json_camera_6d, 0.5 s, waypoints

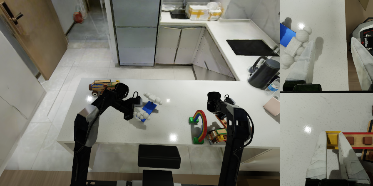R 557 136 992, 66 26 71, 35 73 -59, 15. L -11 123 818, 68 48 56, -3 77 -64, 50. Camera 957, 1 -64 -77
{"right": {"position": [0.557, 0.136, 0.992], "rotation": [0.668, -0.635, -0.388, 0.351, 0.729, -0.588], "gripper": 0.015}, "left": {"position": [-0.011, 0.123, 0.818], "rotation": [0.737, -0.417, -0.532, -0.025, 0.769, -0.638], "gripper": 0.050}}

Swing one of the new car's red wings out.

{"right": {"position": [0.578, 0.130, 1.001], "rotation": [0.706, -0.513, -0.488, 0.116, 0.764, -0.635], "gripper": 0.000}, "left": {"position": [-0.011, 0.123, 0.818], "rotation": [0.738, -0.417, -0.531, -0.025, 0.769, -0.639], "gripper": 0.050}}
